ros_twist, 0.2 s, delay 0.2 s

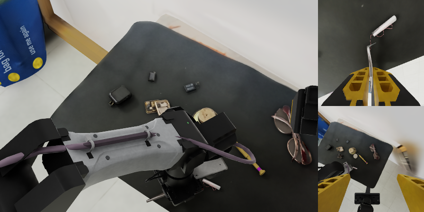R 277 -274 310, 47 -1 -88, 0 -100 1, 94. L 226 -49 29, -1 0 -100, -82 -57 0, 5. Camera -20 -50 819, 48 7 -88, 14 -99 0

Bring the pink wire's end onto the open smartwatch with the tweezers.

right_twist: {linear: {x: 0.000, y: 0.000, z: 0.000}, angular: {x: 0.00, y: 0.00, z: 0.00}}
right_gripper: {position: 0.094}
left_twist: {linear: {x: 0.004, y: -0.006, z: 0.058}, angular: {x: 0.00, y: 0.00, z: 0.00}}
left_gripper: {position: 0.000}
